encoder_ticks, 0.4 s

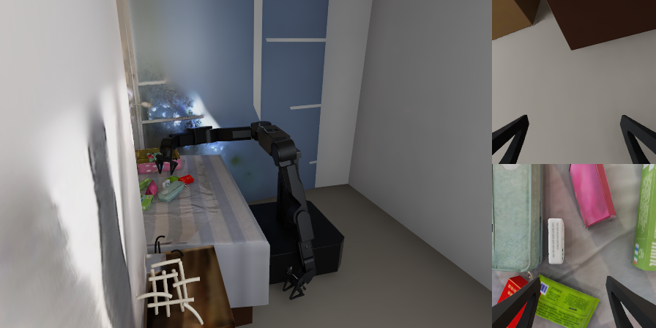R joints -86 12 79 -45 -83 29 74, 746 -41 90, 18 31 -93, 87 -50 0, 69. L joints -8 -19 7 1 -4 0 59, 156 455 -492, 79 20 -58, 0 -95 -32, 99. Torso joints 253. Base. Camera 715 1674 796, -24 -90 -37, -97 25 0
1065,2190,2945,1539,1108,2372,2894,69,1953,1832,2128,2055,1999,2044,2724,99,253,0,0,2048

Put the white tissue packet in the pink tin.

1052,2161,2971,1571,1093,2391,2889,70,1953,1832,2128,2055,1999,2044,2724,99,253,0,0,2048
